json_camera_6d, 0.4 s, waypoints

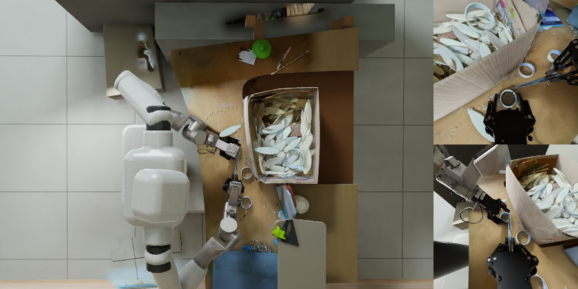R 76 138 1928, 12 -74 66, 98 17 2, 10. L 79 27 1976, 63 29 72, -43 90 1, 55. Camera 1989, 2 2 -100
{"right": {"position": [0.076, 0.138, 1.928], "rotation": [0.131, -0.648, -0.750, 0.985, 0.173, 0.022], "gripper": 0.010}, "left": {"position": [0.079, 0.027, 1.976], "rotation": [0.647, 0.314, -0.695, -0.429, 0.903, 0.009], "gripper": 0.055}}

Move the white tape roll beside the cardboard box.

{"right": {"position": [0.076, 0.138, 1.928], "rotation": [0.131, -0.648, -0.750, 0.985, 0.174, 0.022], "gripper": 0.000}, "left": {"position": [0.080, 0.029, 1.975], "rotation": [0.648, 0.305, -0.698, -0.424, 0.906, 0.002], "gripper": 0.034}}
